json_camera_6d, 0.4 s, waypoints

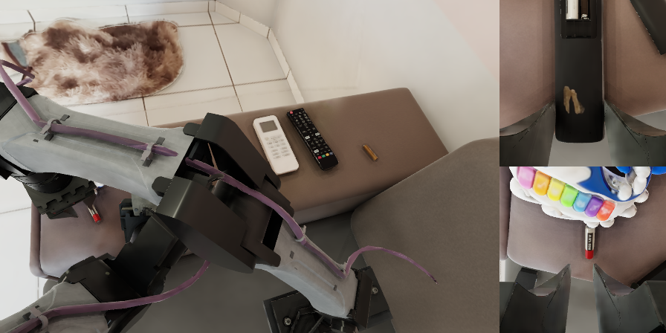R -294 68 516, -26 30 92, 80 -47 37, 22. L -167 108 557, -16 -37 92, 99 0 17, 46. Camera 586, 16 -44 -89
{"right": {"position": [-0.294, 0.068, 0.516], "rotation": [-0.544, -0.831, 0.118, 0.799, -0.470, 0.374], "gripper": 0.022}, "left": {"position": [-0.167, 0.108, 0.557], "rotation": [0.060, -0.929, -0.365, 0.986, -0.002, 0.168], "gripper": 0.046}}

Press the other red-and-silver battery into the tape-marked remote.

{"right": {"position": [-0.291, 0.067, 0.521], "rotation": [-0.537, -0.834, 0.125, 0.807, -0.465, 0.365], "gripper": 0.023}, "left": {"position": [-0.167, 0.110, 0.559], "rotation": [0.069, -0.929, -0.364, 0.986, 0.009, 0.164], "gripper": 0.000}}
